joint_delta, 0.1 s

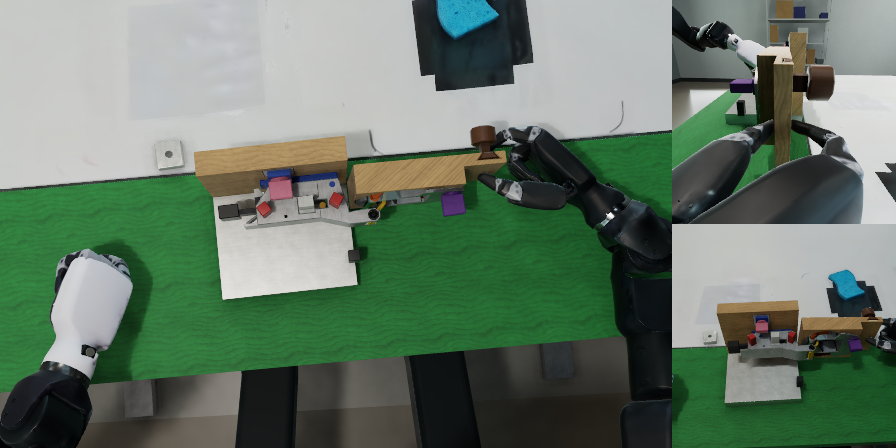R joints -33 -26 9 41 28 -8 42, 514 -166 86, -6 100 0, 100 6 1, 13, tips 6 99 171, 8 133 184, -6 94 121, -25 98 124, -43 98 120. L joints -16 58 -28 -28 79 -7 -36, 406 323 40, 32 44 -84, 75 -65 -6, 50, tips 4 107 165, 5 179 167, 14 113 108, 34 116 106, 51 119 104. Camera 306 23 1218, 13 -1 -99, -5 -100 0

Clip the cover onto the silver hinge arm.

R500500500500500500500487t500500500i500499500l500500500 L449500523528385498441450t500500500i500500500
